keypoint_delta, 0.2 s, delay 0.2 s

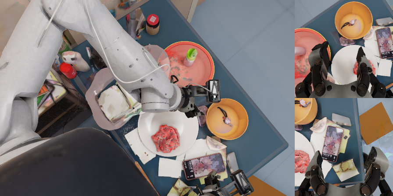R 257 875 -117, 51 82 26, 46 0 -89, 102. L 187 829 162, 68 73 3, 3 2 -100, 61. Camera 1032, 0 98 22, 100 0 0

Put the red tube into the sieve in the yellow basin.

R500500500498500505502500497 L438482523507491488514492497
